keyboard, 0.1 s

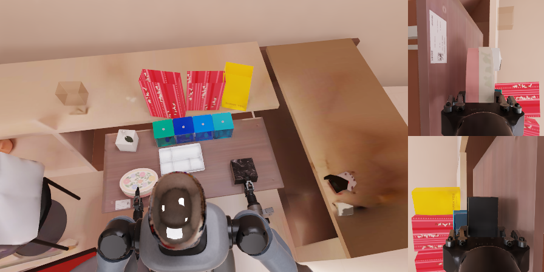R 254 1339 470, -14 22 97, 3 98 -22, 55. L -340 1334 383, -13 23 97, -3 -97 22, 53. Camera 1399, 1 88 48, 100 -1 0

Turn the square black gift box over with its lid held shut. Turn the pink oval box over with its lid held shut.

R> f1 x36 L> f2 x35
